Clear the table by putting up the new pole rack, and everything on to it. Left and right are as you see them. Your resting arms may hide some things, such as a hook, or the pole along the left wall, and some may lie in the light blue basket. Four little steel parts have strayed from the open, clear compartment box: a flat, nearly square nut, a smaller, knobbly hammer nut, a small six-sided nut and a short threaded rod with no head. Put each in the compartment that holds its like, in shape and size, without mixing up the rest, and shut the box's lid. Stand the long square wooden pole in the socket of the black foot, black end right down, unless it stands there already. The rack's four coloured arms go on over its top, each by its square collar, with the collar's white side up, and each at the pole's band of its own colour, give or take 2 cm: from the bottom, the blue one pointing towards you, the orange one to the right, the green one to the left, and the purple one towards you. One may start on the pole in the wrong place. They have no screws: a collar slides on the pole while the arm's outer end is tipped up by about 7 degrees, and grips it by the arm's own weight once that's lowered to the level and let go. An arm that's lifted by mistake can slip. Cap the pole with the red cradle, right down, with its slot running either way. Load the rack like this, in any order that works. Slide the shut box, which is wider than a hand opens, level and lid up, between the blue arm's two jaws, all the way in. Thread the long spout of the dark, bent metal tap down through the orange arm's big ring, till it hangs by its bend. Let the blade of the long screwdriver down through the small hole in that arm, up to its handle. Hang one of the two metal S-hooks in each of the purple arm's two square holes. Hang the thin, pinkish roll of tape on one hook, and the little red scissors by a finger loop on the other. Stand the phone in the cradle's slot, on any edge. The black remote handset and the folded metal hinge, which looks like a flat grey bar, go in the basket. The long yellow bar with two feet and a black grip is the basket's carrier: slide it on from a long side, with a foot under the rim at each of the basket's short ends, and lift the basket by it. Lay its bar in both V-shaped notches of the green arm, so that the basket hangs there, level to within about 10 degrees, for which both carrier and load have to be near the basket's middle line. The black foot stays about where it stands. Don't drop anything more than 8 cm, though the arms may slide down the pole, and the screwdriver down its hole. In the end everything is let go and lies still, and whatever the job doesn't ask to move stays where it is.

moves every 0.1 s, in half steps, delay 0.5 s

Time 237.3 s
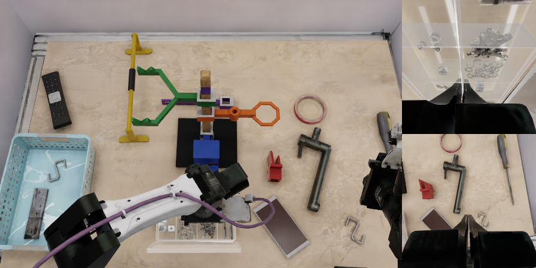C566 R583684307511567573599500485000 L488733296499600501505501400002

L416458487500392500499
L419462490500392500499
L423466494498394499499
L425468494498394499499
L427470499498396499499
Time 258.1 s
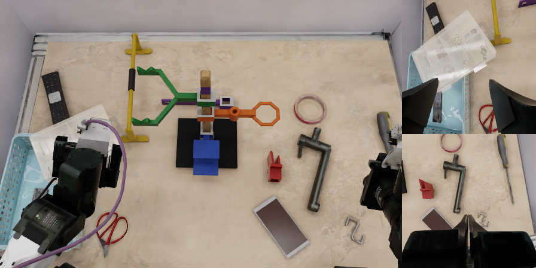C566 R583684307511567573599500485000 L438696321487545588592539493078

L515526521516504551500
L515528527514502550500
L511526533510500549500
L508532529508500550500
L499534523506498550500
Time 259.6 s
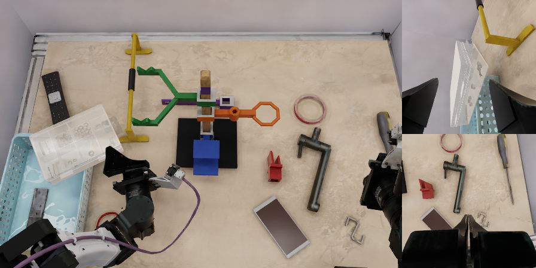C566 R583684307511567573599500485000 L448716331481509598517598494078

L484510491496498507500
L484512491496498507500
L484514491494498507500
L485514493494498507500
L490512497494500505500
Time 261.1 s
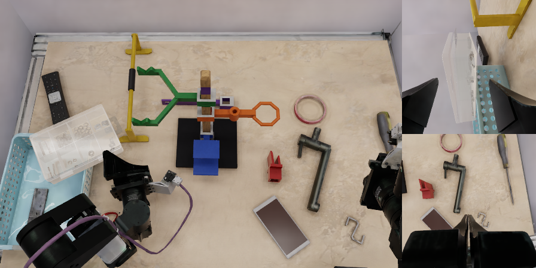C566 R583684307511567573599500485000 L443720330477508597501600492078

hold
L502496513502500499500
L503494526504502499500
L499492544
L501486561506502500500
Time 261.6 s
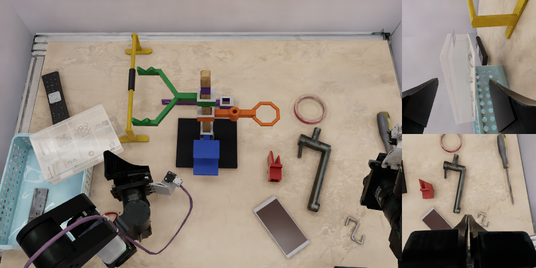C566 R583684307511567573599500485000 L444721330478509597500600491078

L502478571509504497500
L501480573509504497500
L500482563509504497500
L501482552509502498500
L506480535509504498500
L510480524509504498500
L512482514509502498500
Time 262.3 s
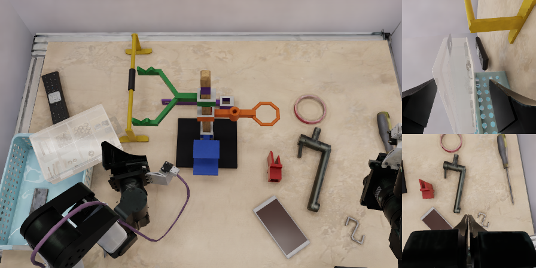C566 R583684307511567573599500485000 L440722338476510596499599489078

L511482512509502497500
L509480511509500497500
L509478511509502497500
L509478511509500497500
L507486506507500498500
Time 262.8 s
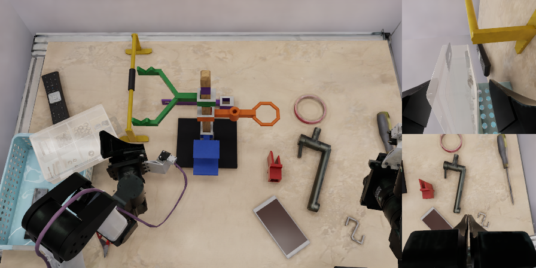C566 R583684307511567573599500485000 L439722343476510597498599490078

L503492503
hold
hold
L498504499
L498504499
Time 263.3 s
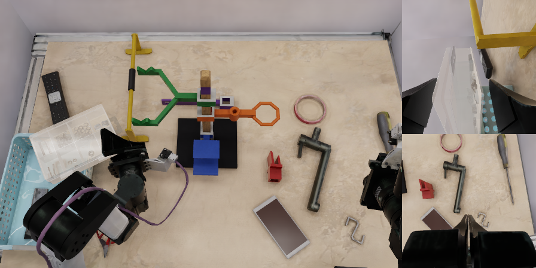C566 R583684307511567573599500485000 L440720345476506597499600493078

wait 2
L501502498498500499460
L501502498498500499460
L501502498498500499460
L498502499498500499460
L498502499498500499460
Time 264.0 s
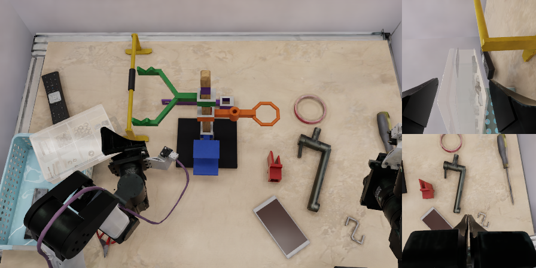C566 R583684307511567573599500485000 L440720345476505597500600494078

L500502500498500499460
hold
hold
hold
hold
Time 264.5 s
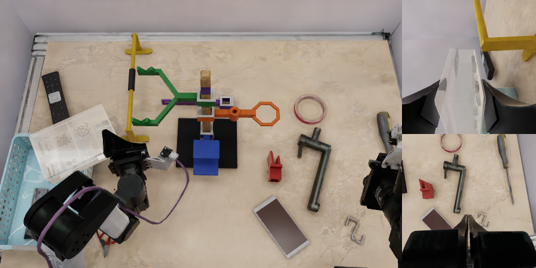C566 R583684307511567573599500485000 L440720345476506597499600494052

hold
hold
hold
hold
R494504500497490497540 L499494498498500499490
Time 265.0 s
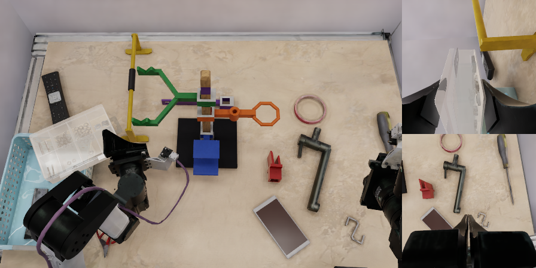C566 R583684307511567573599500485000 L440720345476506597499600493052

R487508500493480496540 L497488497496498501490
R477516501486462492540 L496474478
R468520501480448490540 L497460461497496503490
R455528503472428489540 L498454424498494506490
R446530507468414488535 L500454396499494510490
R435530508473400494512 L498458374498492514490
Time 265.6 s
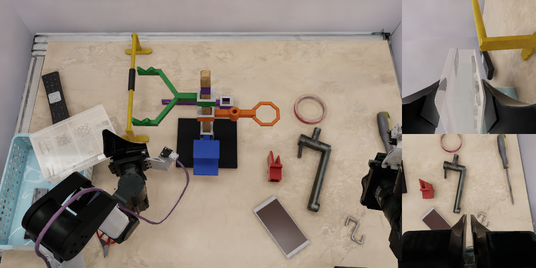C566 R583684307510567573599500487038 L440720345476508597499600492052

R427528505477392499506 L495460369497490516490
R421526506486386511500 L512464376500492513490
R417520506494386519500 L529472383503494511490
R414518510504388528500 L558496405500500513490
R409522512510388536500 L579512425502504515490
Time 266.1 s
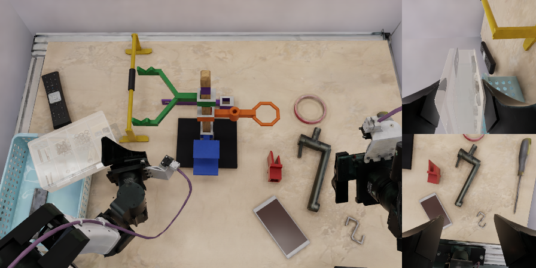C566 R576689310487578562597496525088 L444712333480509598503600492052

R406522514518392545500 L593516447503506511490
R406520516523398555500 L608512459506508508490
R407518518527410562500 L613508463508510502490
R411514519532420568500 L616506462508510500490
R422506516530440566500 L614508461508510502490
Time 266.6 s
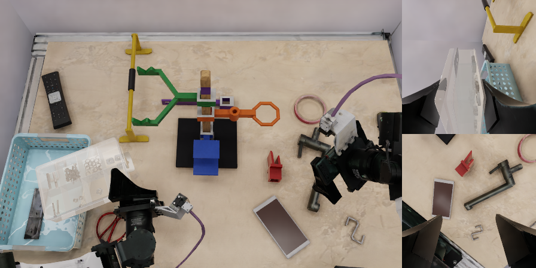C566 R564696315449579535563507577088 L457707312491506599506600494052

R433500513529456563500 L614506461509512505490
R451492504520472552500 L614508461508512507490
R462492495508484542500 L614512461507514511490
R475492486499492531500 L614512461507516511490
R480490482493496523500 L616514462507516511490
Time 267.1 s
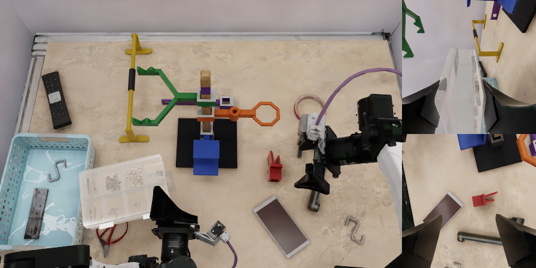C566 R550705321418557507513507599088 L481712305505505600503600495052

R485490479489498517500 L613518463509518513490
R488492478485500514500 L613522465508520515490
R490494476484500512500 L586514490508518515490
R490494476486502512500 L564506515506514514490
R492496479486502511500 L535502538506510514490
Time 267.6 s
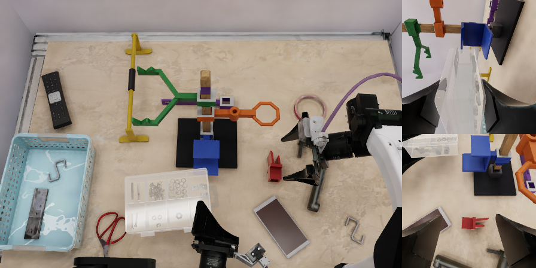C566 R545705325409541502500494600088 L505716297517501598505600498052

R494498484487502509500 L517500547506504514490
R498496491493500504500 L507504546506502516490
R499498496 L506506537506500516490
L508506521506502516490
L510506509506504516490
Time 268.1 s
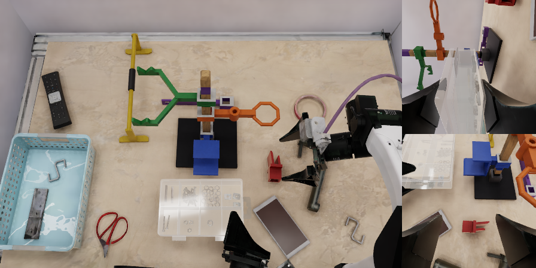C566 R544705323407537501500497600088 L521719295526500596505600499052

R501498504 L509504505506504514490
R501498504 L510502503504502514490
R501498504 L507500504504502514490
R501498504 L507500504504502514490
R501498504 L505500504504502514490
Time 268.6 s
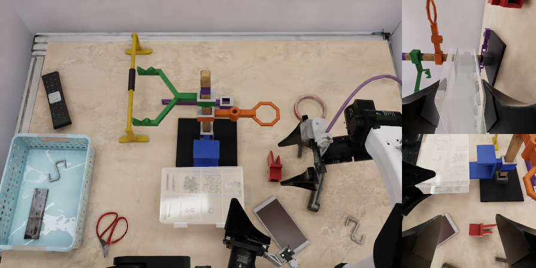C566 R543704322406534500500501600088 L520720301525500597505600499052

R501498504 L503500503505500512490
L501498502504500507490
L500496500
L500494500
L500496500
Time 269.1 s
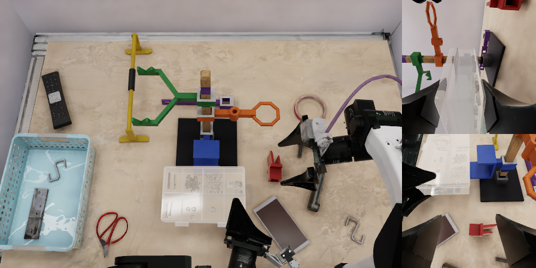C566 R543704322406534500500501600088 L521720301527500596502600500052

hold
hold
hold
hold
hold
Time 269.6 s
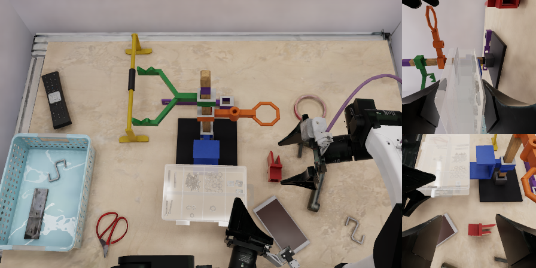C566 R543704322406534500500500600088 L521720302527499596497600502052

L499508502498500501490
L499514504496498501490
L500518506495500503490
L500520508494500505490
L500520513496500505490
L500518513496500505490
L503514518497502503490
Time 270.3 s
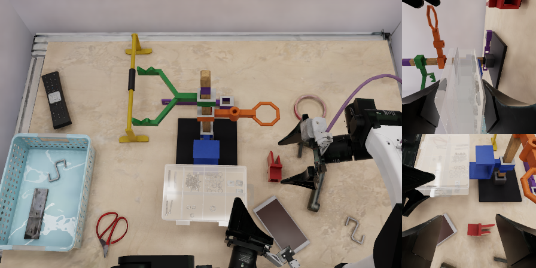C566 R543704322406534500500500600088 L521721302527499596499600502052

L504512522499504504490
L503510524499504504490
L503510526499506504490
L501506523
L499506523
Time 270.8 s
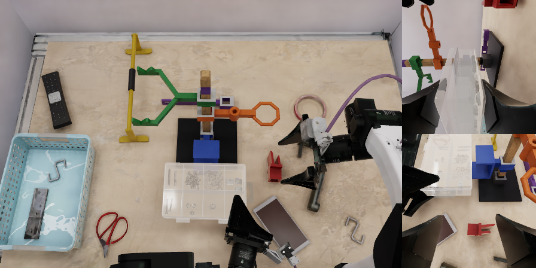C566 R543704322406535500500500600088 L521722304526501597498600500052

L498506514
L498506506
L498506499
L499506498
L497506497
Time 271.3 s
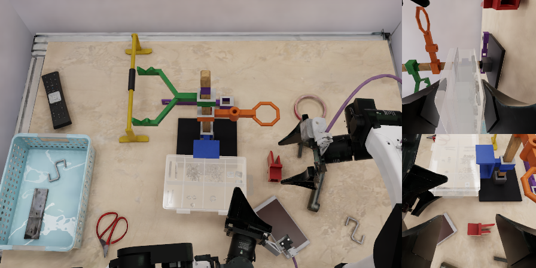C566 R543704322406535500500500600088 L522723309528501596497600500052

L497506497
L497506497
L497506497
L497506497
L497506497
L496504499
L496502499
L496502501
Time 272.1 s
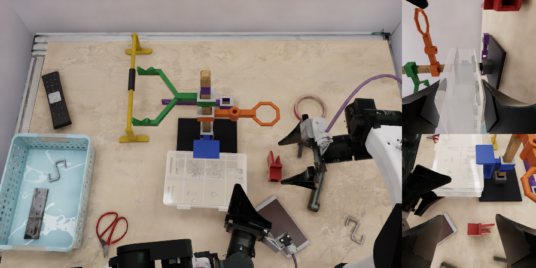C566 R543704322406535500500500600088 L522723310529501596497600500052

L496502499
L496500501
hold
hold
hold
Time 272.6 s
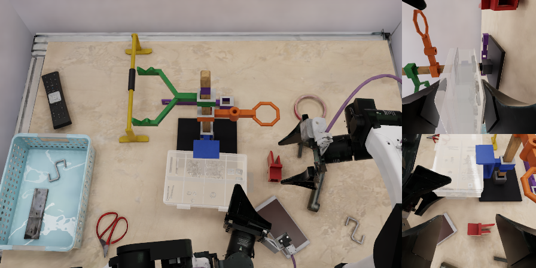C566 R543704322406535500500500600088 L522724310530502595495600500052

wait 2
L502500507
L504500516501502498490
L505500525
L505500533
L501500540
L501500540
L502500528
L505500518
L507500511
L507500511
L507500511
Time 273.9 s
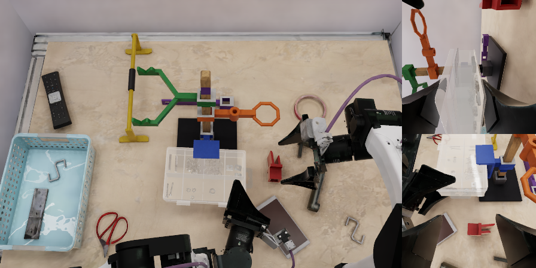C566 R543704322406535500500500600088 L521724314530502595496600499052

L507500511
L508500509
L507500506
L507500504
L506500500
L506500500
L504500499
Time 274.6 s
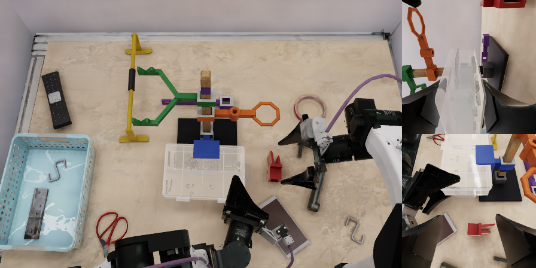C566 R543704322406535500500500600088 L521724316530502595496600499052

L504500499
hold
hold
hold
hold
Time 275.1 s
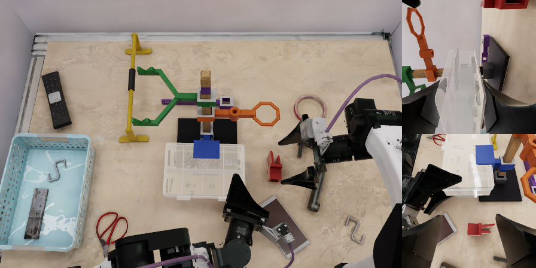C566 R543704322406535500500500600088 L521724317530502595497600499052

L501500498502502501527
L501500498500502500527
L501500498500502500526
L496498499
L494496500
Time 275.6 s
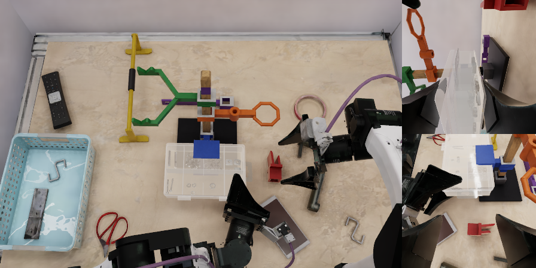C566 R543704322406535500500500600088 L522724317530502595496600499051

L494496500
L494496500
L490496491
L487496481501496498500
L478496462
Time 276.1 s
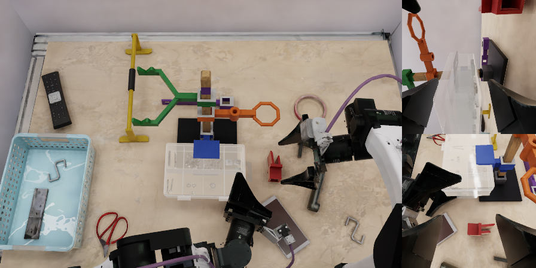C566 R543704322406535500500500600088 L522724317532502595495600500078

L468496447499494498500
L467496430
L470488424499496496500
L474480440500496492500
L478476456501496490500
L480478477501494490500
L483480489501494490500
L485480493500496492500
L487482494500496494500
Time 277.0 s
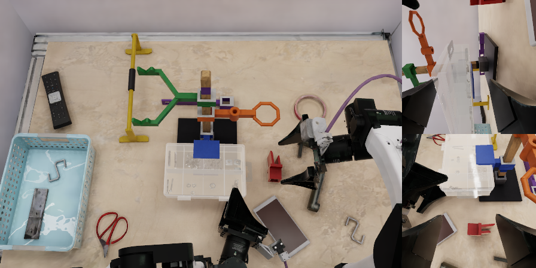C566 R543704322406535500500500600088 L519727305533503594491600500078

L489484495
L489484495
L492486493
L495490494
L499498498
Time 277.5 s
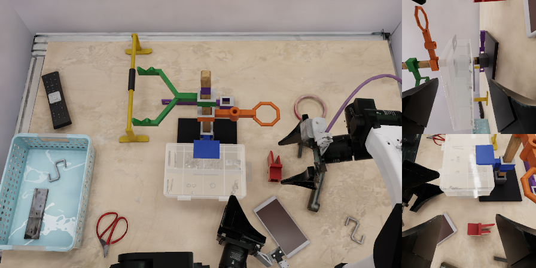C566 R543704322406535500500500600088 L518726303532502595494600500078

hold
L499504502
L499504502
hold
hold
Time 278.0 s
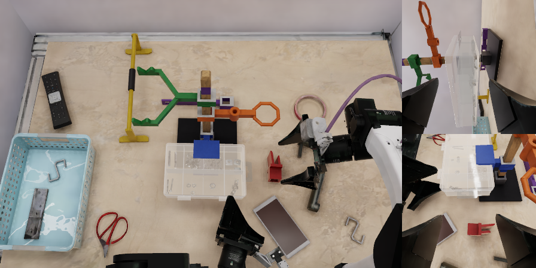C566 R543704322406535500500500600088 L517723302530501595496600500078

L505494497500502506460
L510486495499504510460
L516456488499508516460
L520428481499512518487
L520390468500518521491
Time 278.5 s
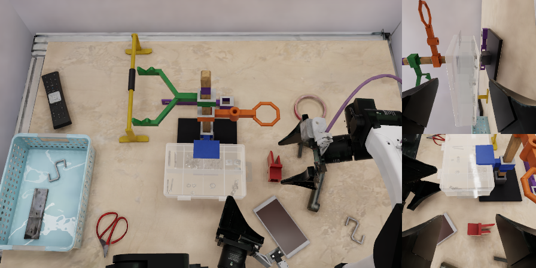C566 R543704322406535500500500600088 L517723302530501595497600500078

L516370461501522525500
L501358456500528529500
L487354452500530534500
L502358465497538524500
L526364476492544514500
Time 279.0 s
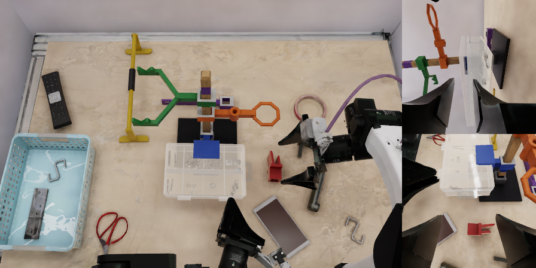C566 R543704322406535500500500600088 L518713301532503595492600500027

L591384504484552497500
L641402524478556483500
L666416546471558477500
L674426552468562476500
L668424552466568475500
